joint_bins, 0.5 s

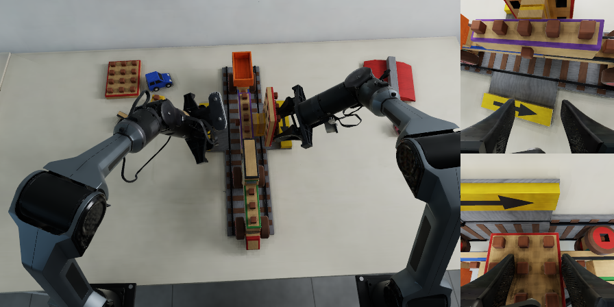R joints 7 125 -84 55 64 67, 402 -97 82, -1 72 -69, -100 -1 1, 57. L joints -22 110 -70 -33 32 85, 389 73 91, 31 -43 -85, -95 -17 -27, 56. Camera -25 34 827, 43 -1 -90, -3 -100 0

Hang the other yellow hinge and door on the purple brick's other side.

123 121 133 126 129 126 148 144 141 108 140 123 88 147
